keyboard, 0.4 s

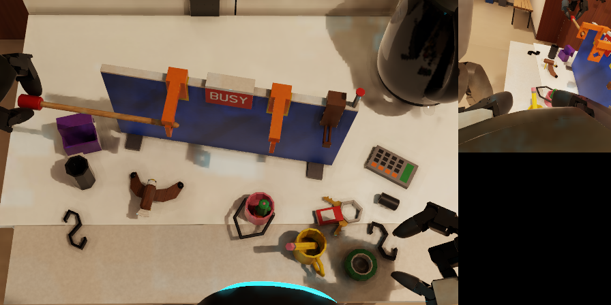R 225 694 171, -95 29 15, 8 -24 97, 41, tips -31 58 128, -29 106 123, -56 44 54. L -253 695 375, 29 94 19, 15 -24 96, 17, tips 6 74 129, 2 96 132, 43 41 59. Camera 871, 2 92 40, 100 -2 0

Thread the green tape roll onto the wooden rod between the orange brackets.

R> d5 f85 w12 k13 e16 l13 z22 thumb -1 -8 0 index -2 6 1 L> x17
